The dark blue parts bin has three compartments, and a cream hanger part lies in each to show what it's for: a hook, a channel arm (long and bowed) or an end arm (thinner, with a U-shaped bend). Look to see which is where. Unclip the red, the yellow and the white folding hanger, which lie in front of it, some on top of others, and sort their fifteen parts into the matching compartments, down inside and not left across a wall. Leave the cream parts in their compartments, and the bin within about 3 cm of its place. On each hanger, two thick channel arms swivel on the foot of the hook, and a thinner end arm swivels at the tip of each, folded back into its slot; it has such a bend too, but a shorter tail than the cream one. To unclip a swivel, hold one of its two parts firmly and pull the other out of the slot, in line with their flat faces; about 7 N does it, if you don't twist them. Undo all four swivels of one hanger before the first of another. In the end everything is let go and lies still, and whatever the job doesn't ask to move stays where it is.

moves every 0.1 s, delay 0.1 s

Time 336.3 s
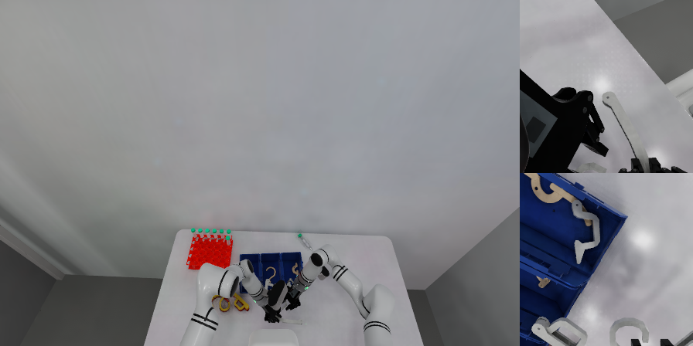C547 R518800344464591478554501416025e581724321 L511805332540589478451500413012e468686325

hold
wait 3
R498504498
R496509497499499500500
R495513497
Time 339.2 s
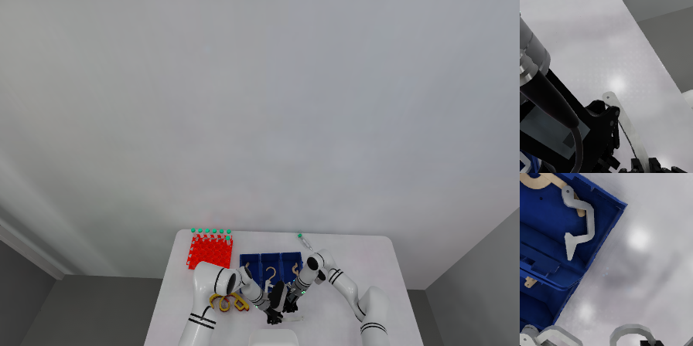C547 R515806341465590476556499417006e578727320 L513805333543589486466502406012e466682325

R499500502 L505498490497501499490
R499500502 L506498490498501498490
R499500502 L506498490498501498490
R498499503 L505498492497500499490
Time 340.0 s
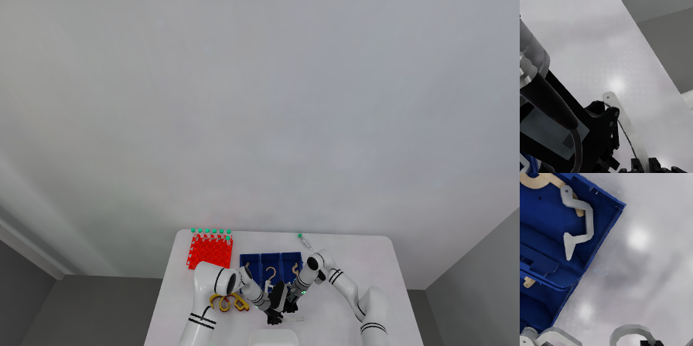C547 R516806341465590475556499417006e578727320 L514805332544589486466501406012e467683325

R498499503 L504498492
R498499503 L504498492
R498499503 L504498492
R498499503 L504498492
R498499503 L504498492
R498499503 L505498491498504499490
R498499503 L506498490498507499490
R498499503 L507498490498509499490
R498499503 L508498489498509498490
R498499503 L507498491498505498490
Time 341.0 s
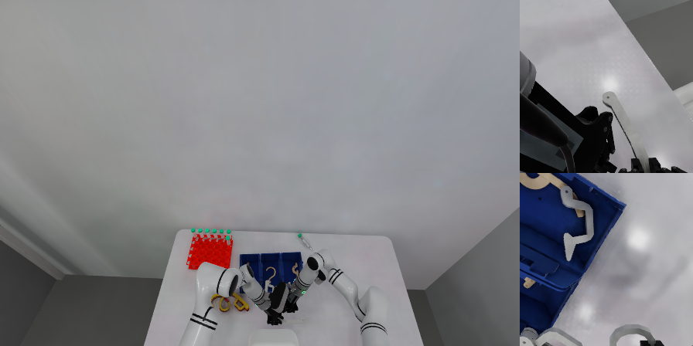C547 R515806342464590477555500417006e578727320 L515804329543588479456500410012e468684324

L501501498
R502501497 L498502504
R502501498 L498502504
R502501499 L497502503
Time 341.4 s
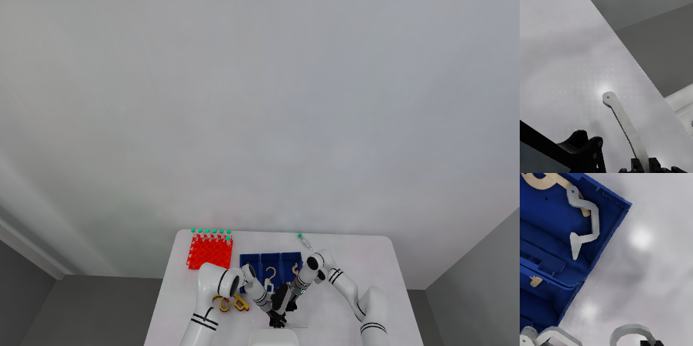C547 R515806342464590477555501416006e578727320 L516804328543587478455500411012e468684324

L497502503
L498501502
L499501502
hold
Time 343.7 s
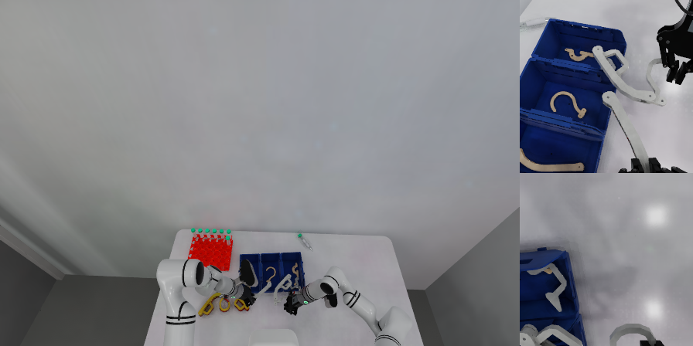C547 R518804343458591504491500400006e592735307 L485796352537592514534501406012e447669324

R488501499500517501495 L488508530501481502490
R487501498500517500495 L490509529501480502490
R486502498501518500495 L494512525501481502490
R485502499501517501495 L496514523501482502490
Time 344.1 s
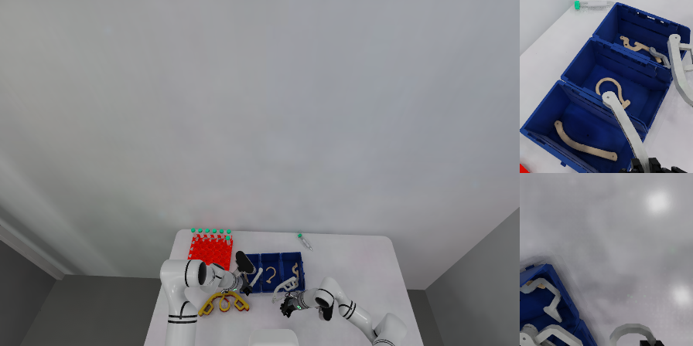C547 R513805344461591517461501408006e588741302 L480800366527592527562504422012e450673325

R486503500500516501495 L499518518500484502490
R487504500500516500495 L502520514500485502490e520519503
R487505500500515500495 L506520510500488501490e524519501
R486505500500514501495 L507520507499491501490
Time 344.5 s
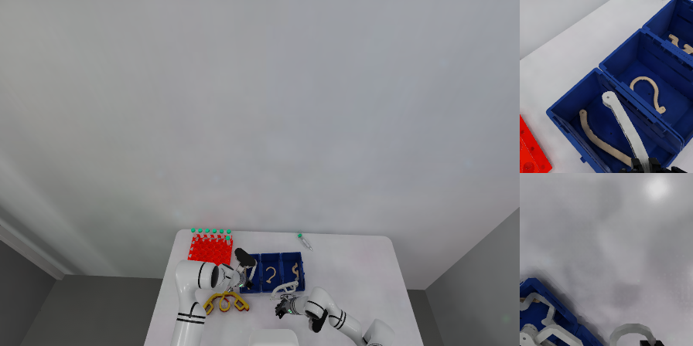C547 R509806344466591525442501418006e581746300 L480806373519593532577506436012e457679326

R488506500500514501495 L508519505499492501490
R490506500500513501495 L513518502499497501490e527520495
R493504499500507500495e496496508 L508512499
R494504500500507500495e499493512 L505509500499500501490
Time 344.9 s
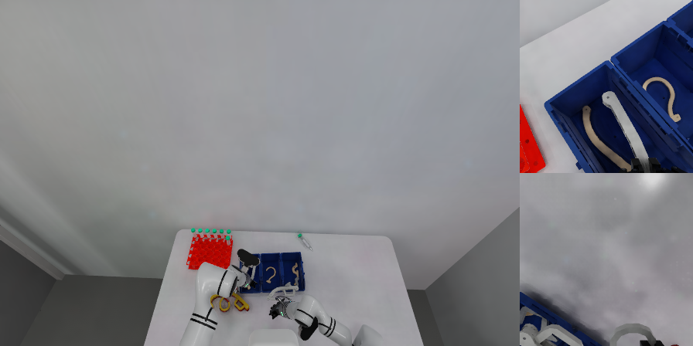C547 R505809343470591530427499431006e574750297 L482813375514593533583506445012e468687325

R497504505501507499495 L505509501
R497503503501506500495 L505508501500500501490
R495503500500505501495 L504508499
R496504501500506500495e498495509 L504507500499500500490
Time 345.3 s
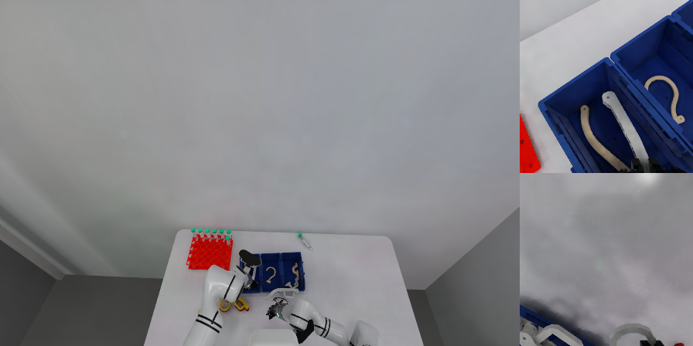C547 R504810345473590534422501437006e572749300 L483816376513594533585507447012e472691324

R497503500500504500495e501491514 L503505500
R498500503501501500495 L503505499
R499502503501503500495 L503506499
R498503502500504500495 L502506500499500500514
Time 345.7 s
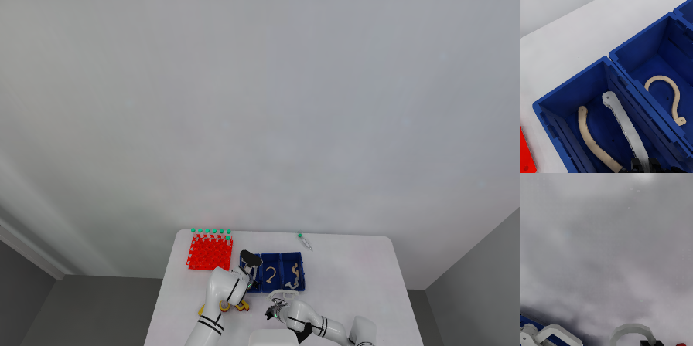C547 R503812345476590535419500442006e572747302 L483818377513594532585506447012e474693323

R496502500500503500495e498494510 L502506500499500500509
R498500501e501493510 L503504499500501500507
R500499503 L502502498
R501499503
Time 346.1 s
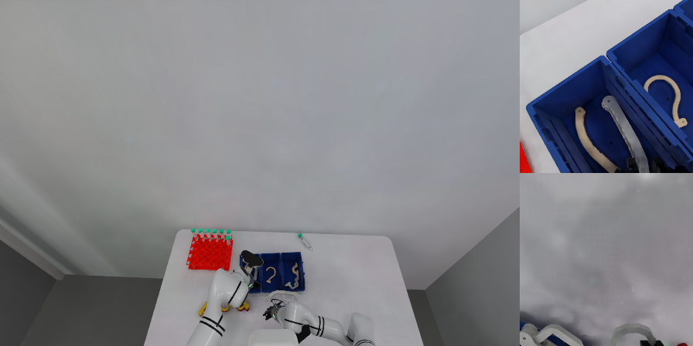C547 R502812344477591536417501444006e571746304 L484820377513594532585506447020e475696322

hold
hold
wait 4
L498492495500503500500
L496483490500505499500
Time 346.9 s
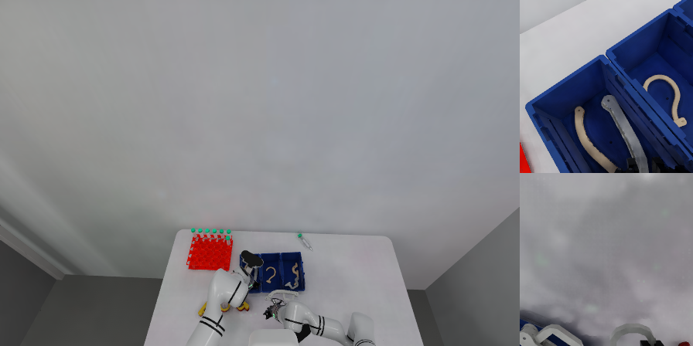C547 R502812345477590536417501445006e571745305 L484819375514594531583506445020e472693323

L497473490500506498500
Re504492510 L497469492501507498500
Re504490512 L503470491501509497500
L507472491501509497500
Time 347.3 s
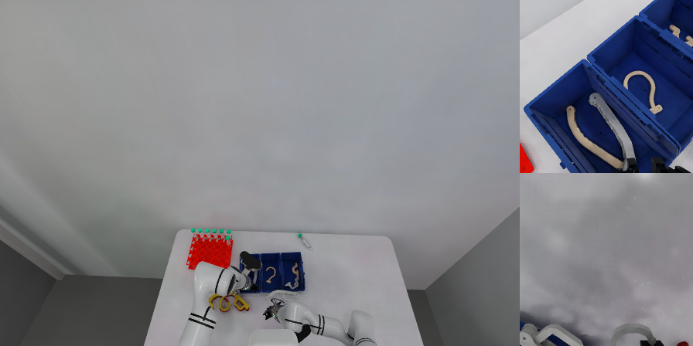C547 R502812345477590536417501444006e571744306 L484809370520594529576504435020e464682325

L512478492501510497500
L518482492500512497500
Re503491510 L522488492500512497500
Re503490511 L524492492501512497500e498497499
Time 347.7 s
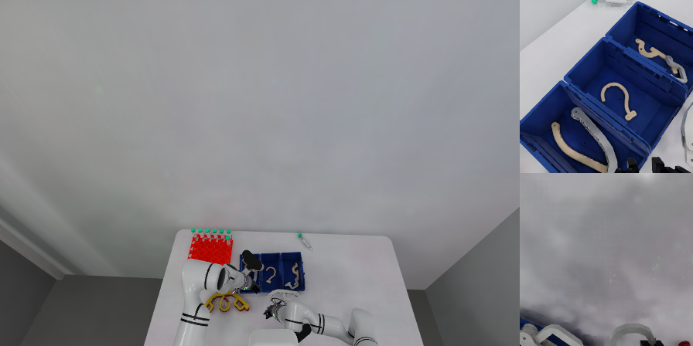C547 R502812345477590536417500445006e572743307 L489803367527593526566502425020e460676325

R501500502 L524496492500512497500e497501501
L520499494500512498500
L519501497501513498500
L520504494500512497500
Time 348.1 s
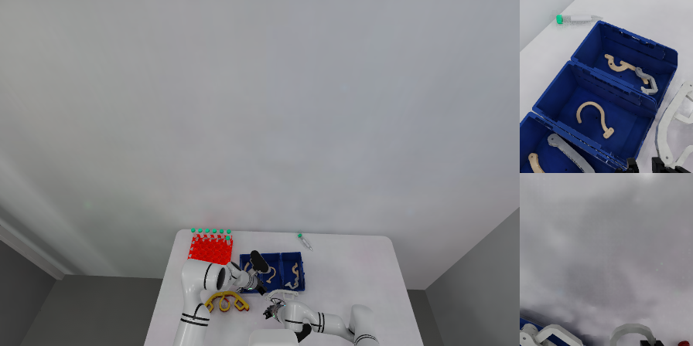C547 R502812345477590536417501444006e572741309 L497801364534592522553501415020e460677325

Re502491509 L517505495500511497510
Re502491509 L515505495500511498510
R501499502 L509503497500507499507
L507503497500506499500
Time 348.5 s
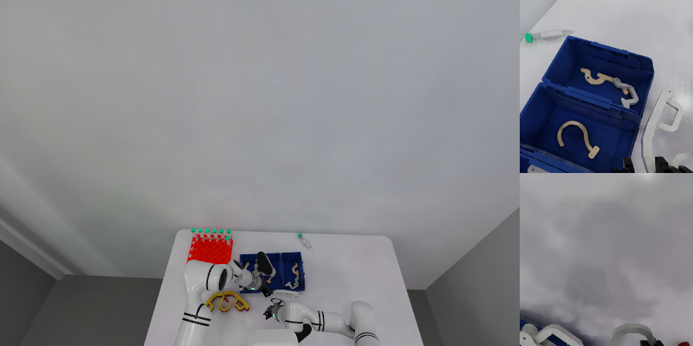C547 R502812345477590536417501444006e573740311 L503802363539590517540499408029e461680326

L507504498500507498500
L507504498500507499500
L505504498500507499500
Re501493507 L507503497500507498500
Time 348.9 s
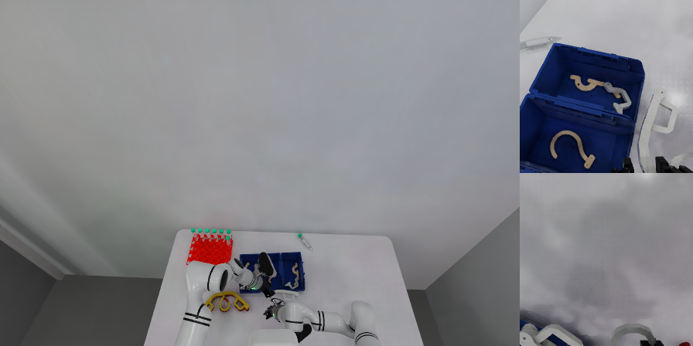C547 R502812345477590536417501445006e573739312 L506804362543590513530499405029e461683326

Re501492507 L505504498500507498500
L506504498500507499500
L504503498500504500500
L503502498
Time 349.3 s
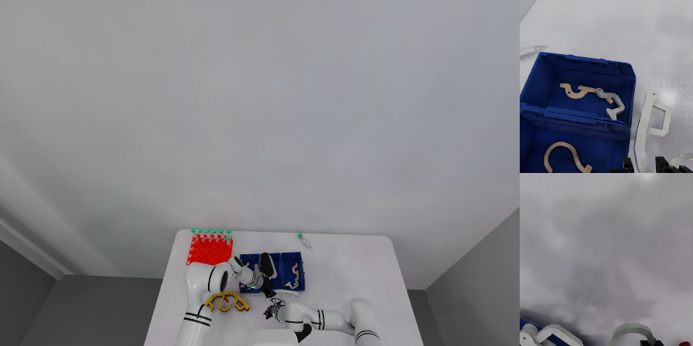C547 R502812345477590536417501445006e573738313 L507805362545589510523499403029e461686327

hold
hold
hold
hold
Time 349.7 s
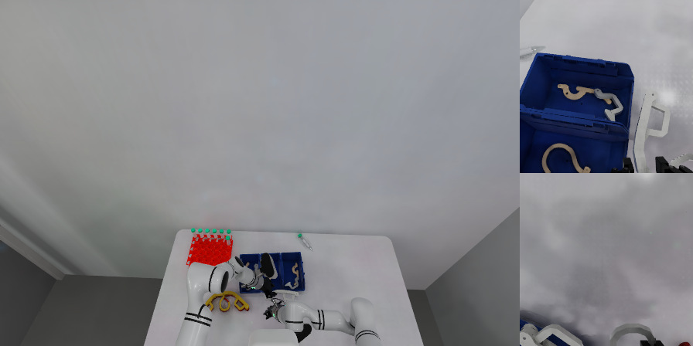C547 R502812345477590536417501445006e573737313 L507805362545589509523499403029e461686327

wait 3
L501502500500499501500
L502505500500498502500
L503506501501497503500
L504506501501497504500
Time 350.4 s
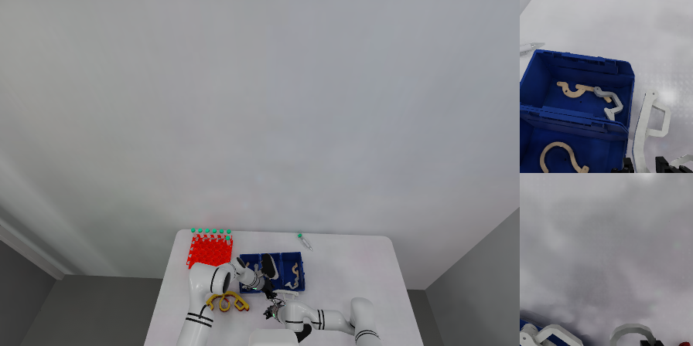C547 R502812345477590536417501445006e573737313 L508806362543590510525499403029e463687326

L505509500501499503500
L507511500
L504508501
Re500495505 L502507501500499500493
